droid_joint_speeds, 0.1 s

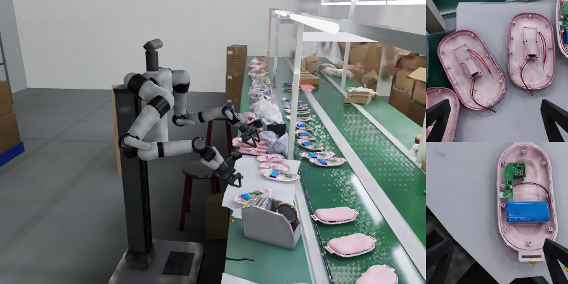R joints 26 56 16 -138 19 49 -38, 443 -245 98, 46 40 -79, 66 -75 1, 89. L joints 10 23 3 -127 13 67 -9, 541 225 116, 66 -13 -74, -20 -98 0, 89. Torso joints 683. Base. Camera 540 -1764 842, -12 93 -34, 99 12 0

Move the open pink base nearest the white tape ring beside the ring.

[0.00, 0.00, 0.00, 0.00, 0.00, 0.00, 0.00, 0.01, 0.00, 0.00, 0.00, 0.00, 0.00, 0.00, 0.00, 0.01, 0.000, 0.051, 0.000, 0.00]
